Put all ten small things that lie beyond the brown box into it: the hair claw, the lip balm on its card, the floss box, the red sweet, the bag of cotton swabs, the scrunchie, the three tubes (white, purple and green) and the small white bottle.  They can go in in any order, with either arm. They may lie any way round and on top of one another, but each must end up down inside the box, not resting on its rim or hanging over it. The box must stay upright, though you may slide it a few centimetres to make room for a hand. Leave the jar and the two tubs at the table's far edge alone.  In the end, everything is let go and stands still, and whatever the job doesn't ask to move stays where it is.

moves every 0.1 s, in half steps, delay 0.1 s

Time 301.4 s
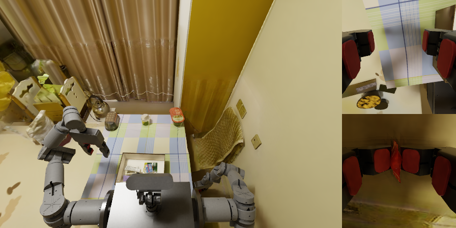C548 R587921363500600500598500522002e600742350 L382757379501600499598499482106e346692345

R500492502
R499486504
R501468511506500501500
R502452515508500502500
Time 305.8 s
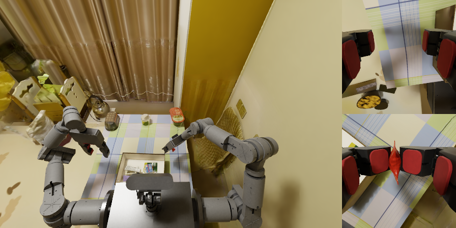C548 R510758396476593528580502560002e579625317 L382757379501600499598499482106e346692345

R413500425502490500500
R413500425502490500500
R413510427500492502500
R412520429500492502500e454510485
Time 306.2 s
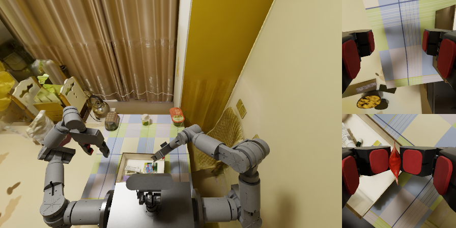C548 R491758380474593527576503565002e569624310 L382757379501600499598499482106e346692345

R426542443500494500500
R435564453500494500500
R455574473
R471576485
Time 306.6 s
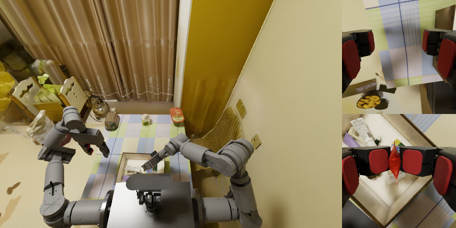C548 R474770368471592526572503569002e557629310 L382757379501600499598499482106e346692345

R479568493
R484558496e483530543
R488546497e497526553
R492538498
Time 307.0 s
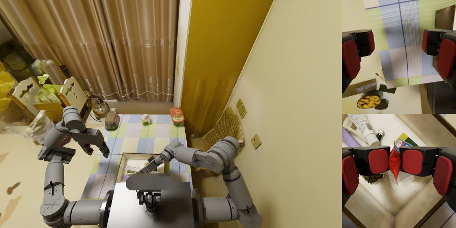C548 R472783366472593525573504568002e552635316 L382757379501600499598499482106e346692345

R496526499
R499516498
R499508498
hold
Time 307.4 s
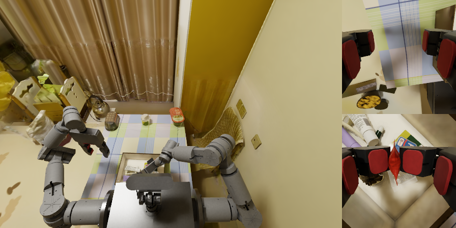C548 R471787366472593525573503568002e552638321 L382757379501600499598499482106e346692345

hold
hold
hold
R500498500500500500540
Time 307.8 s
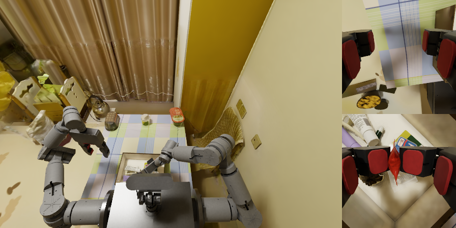C548 R471787366472593525573503569002e552638322 L382757379501600499598499482106e346692345

R500498500500500500540
R500496500500500500540
R500494500500500500540
R501484502500500500540
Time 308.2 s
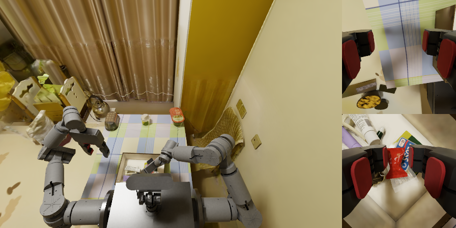C548 R470786366472593525573504569083e553637322 L382757379501600499598499482106e346692345

R505476505500500500525
R508450510500500500510
R513426514e548474506
R517416516e554474507
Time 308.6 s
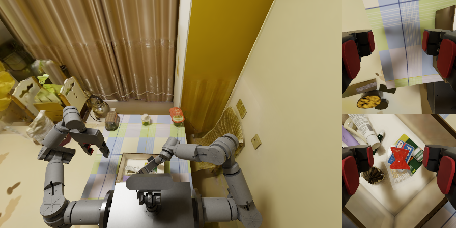C548 R472778367472593525573504569106e556635321 L382757379501600499598499482106e346692345

R515416516
R515432514
R510444509
R507462506
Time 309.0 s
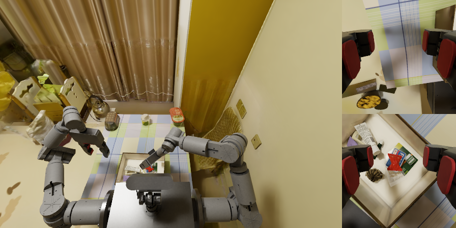C548 R474762371472593525573503569106e565630321 L382757379501600499598499482106e346692345

R505478503
R503490503
hold
hold
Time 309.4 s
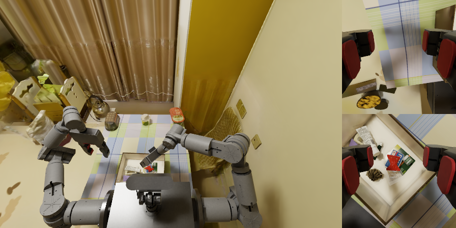C548 R475758372472593525573503569106e567629321 L382757379501600499598499482106e346692345

hold
hold
hold
hold
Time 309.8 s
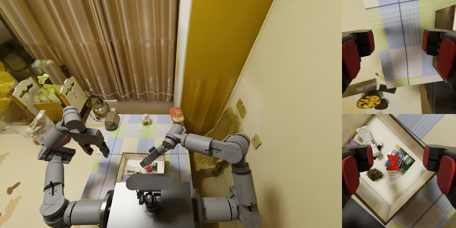C548 R475758372472593525572503569106e567629321 L382757379501600499598499482106e346692345

hold
hold
hold
hold
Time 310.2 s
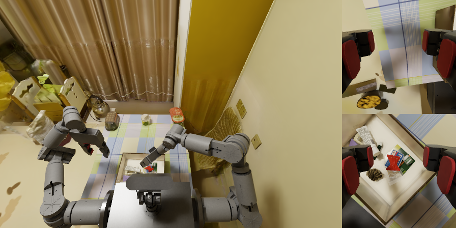C548 R475758372472593525572503569106e567629321 L382757379501600499598499482106e346692345

hold
hold
hold
hold
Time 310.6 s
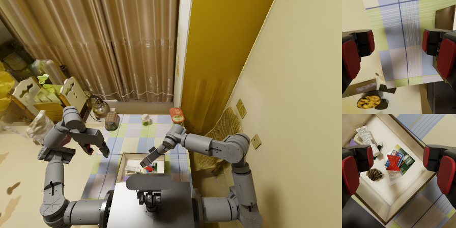C548 R475758372472593525572503569106e567629321 L382757379501600499598499482106e346692345

done
